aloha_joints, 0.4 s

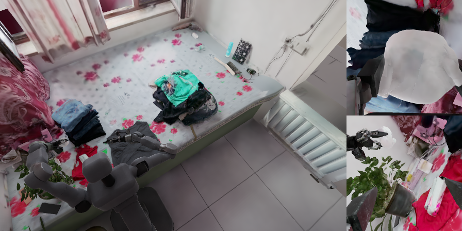R joints -50 28 6 110 105 -27 -26, 458 -59 195, 37 93 0, 57 -22 -79, 88. L joints 83 77 -23 -94 10 -37 -26, 585 228 280, 47 -38 -80, 4 91 -41, 68. Camera -528 -175 1701, 49 -31 -82, -54 -84 0
[1.440, 1.352, -0.410, -1.634, 0.168, -0.652, -0.458, 0.77, -0.865, 0.495, 0.099, 1.922, 1.836, -0.477, -0.452, 1.00]

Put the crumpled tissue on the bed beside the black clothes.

[1.412, 1.386, -0.493, -1.850, -0.459, -0.597, -0.172, 0.74, -0.865, 0.495, 0.099, 1.922, 1.836, -0.477, -0.452, 1.00]
